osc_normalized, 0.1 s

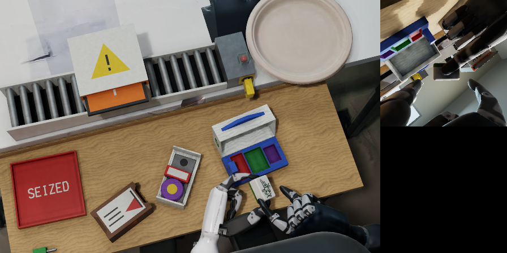R 319 -112 42, 81 54 -23, -34 75 56, 58, tips -17 73 179, -18 147 188, -23 86 125, -40 84 125, -57 84 117. L 337 -97 35, 21 -94 25, 96 24 11, 43, tips 21 90 170, 22 155 175, 26 105 118, 46 107 114, 62 108 107. Camera 123 74 1121, 31 -5 -95, -17 -99 0

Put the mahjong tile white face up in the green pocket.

[0.007, 0.005, 0.000, 0.000, 0.000, 0.000, -0.24, 0.000, 0.000, 0.000, 0.000, 0.000, 0.000, 0.000, 0.000, 0.000, 0.000, 0.000, 0.000, 0.000, 0.000, 0.000, 0.000, 0.000, 0.000, 0.000, 0.000, 0.000, 1.00, 0.000, 0.000, 0.000, 0.000, 0.000, 0.000, 0.000, 0.000, 0.000, 0.000, 0.000, 0.000, 0.000, 0.000, 0.000]
